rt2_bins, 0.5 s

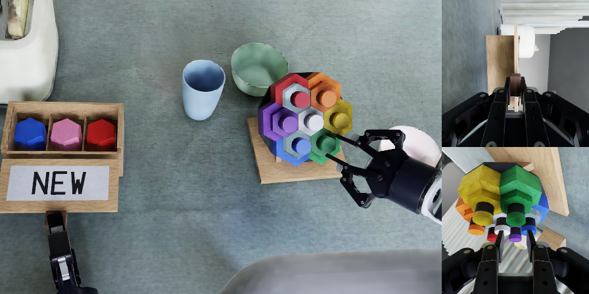R 431 -167 111, 72 61 -34, -67 45 -59, 33. L 335 286 74, 98 22 -1, 1 0 100, 17. Camera -24 178 845, 53 -17 -83, -11 -99 13

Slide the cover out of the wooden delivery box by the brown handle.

0 147 150 159 127 128 126 162 122 129 146 157 129 123 255
